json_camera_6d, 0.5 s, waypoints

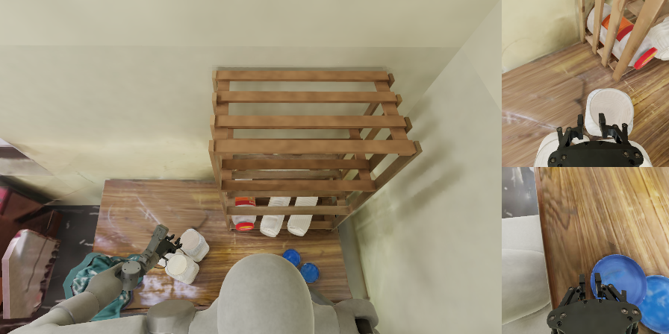R 58 599 1244, -65 21 73, 12 -92 38, 15. L -328 311 1116, 33 -25 91, 89 40 -21, 24. Camera 1412, 1 -49 -87
{"right": {"position": [0.058, 0.599, 1.244], "rotation": [-0.750, -0.334, -0.571, 0.121, -0.918, 0.378], "gripper": 0.015}, "left": {"position": [-0.328, 0.311, 1.116], "rotation": [0.312, -0.882, -0.353, 0.891, 0.401, -0.214], "gripper": 0.024}}

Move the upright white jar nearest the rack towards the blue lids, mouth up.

{"right": {"position": [0.058, 0.603, 1.260], "rotation": [-0.749, -0.332, -0.573, 0.122, -0.919, 0.374], "gripper": 0.015}, "left": {"position": [-0.313, 0.304, 1.155], "rotation": [0.312, -0.882, -0.353, 0.891, 0.401, -0.214], "gripper": 0.024}}
